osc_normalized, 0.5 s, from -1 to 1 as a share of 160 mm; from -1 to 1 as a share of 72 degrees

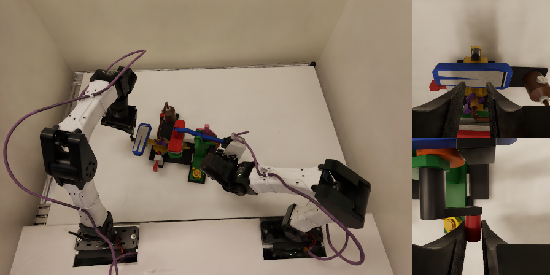R 217 -63 75, 74 12 -67, -17 -92 -35, 16. L 347 235 147, 5 25 -97, 99 -14 1, 28. Camera -169 -24 945, 51 -1 -86, -4 -100 -1

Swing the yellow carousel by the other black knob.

[-0.026, -0.090, 0.158, 0.219, -0.040, -0.007, 0.65, 0.000, 0.000, 0.000, 0.000, 0.000, 0.000, 0.30]
